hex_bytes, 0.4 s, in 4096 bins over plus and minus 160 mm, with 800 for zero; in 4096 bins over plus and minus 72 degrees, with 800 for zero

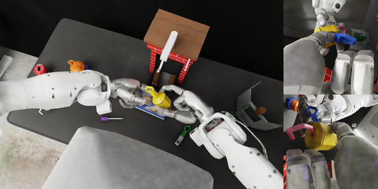R 63 624 183, -94 32 8, -17 -27 -95, 44, tips -50 -72 198, -49 -125 198, -22 -78 96, -3 -81 91, 17 -87 82. L 36 644 188, 77 -10 -63, 49 73 48, 9, tips -37 93 189, -37 110 190, -17 82 97, 2 84 90, 22 86 82. Camera 875, 0 95 32, 100 0 0

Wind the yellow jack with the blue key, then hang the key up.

7F97FE8038607FF8FCFFF8008008008008008008008008008008008008008008007FC7EE80174C80189BFFF800800800800800800800800800800800800800800800
